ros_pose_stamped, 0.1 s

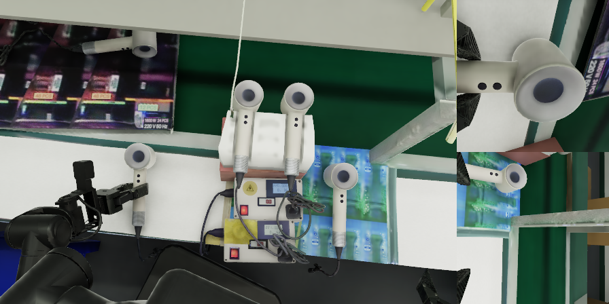R 381 -436 270, 75 33 -57, 40 -92 -2, 95. L 259 338 39, 63 -25 -73, 24 -83 50, 38. Camera 173 5 1148, 26 12 -96, 43 -90 0
right_pose: {position: {x: 0.3814, y: -0.4359, z: 0.2697}, orientation: {x: -0.869, y: -0.177, z: -0.451, w: 0.101}}
right_gripper: {position: 0.0946}
left_pose: {position: {x: 0.2592, y: 0.3380, z: 0.0392}, orientation: {x: 0.909, y: 0.202, z: 0.301, w: 0.207}}
left_gripper: {position: 0.0385}

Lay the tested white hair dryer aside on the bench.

left_pose: {position: {x: 0.2606, y: 0.3241, z: 0.0674}, orientation: {x: 0.907, y: 0.198, z: 0.309, w: 0.208}}
left_gripper: {position: 0.0000}
